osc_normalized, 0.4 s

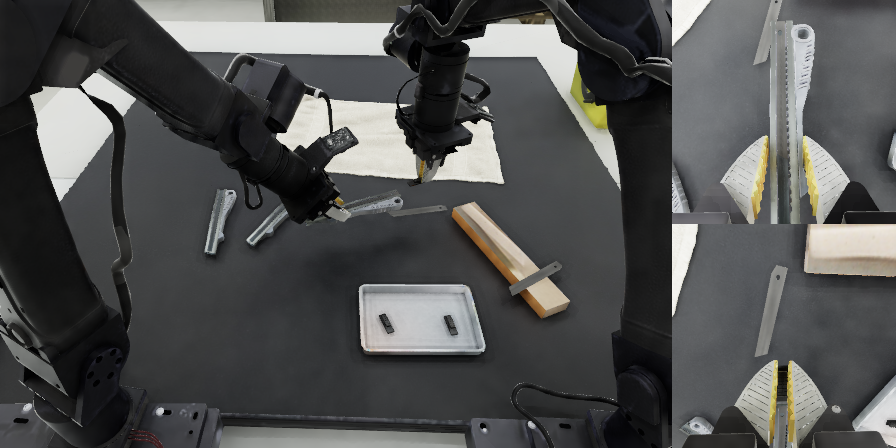R 374 -92 92, 2 0 -100, -89 -45 -2, 5. L 308 36 75, 28 -59 -76, -90 -43 0, 22. Camera -185 19 509, 73 3 -69, 4 -100 0

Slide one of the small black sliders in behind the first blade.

[-0.001, 0.000, 0.015, 0.001, -0.005, -0.004, 1.00, 0.000, 0.000, 0.000, 0.000, 0.000, 0.000, 1.00]
